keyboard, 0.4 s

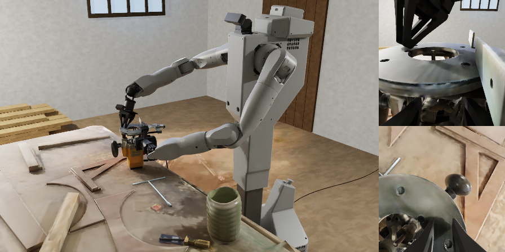R -379 724 1986, -22 86 -47, -91 -1 41, 21. L -289 778 1934, -46 -7 88, 89 0 46, 44. Camera 990, 0 34 94, 100 0 0

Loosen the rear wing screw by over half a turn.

R> x1 L> f1 i1 q7 j1 x44
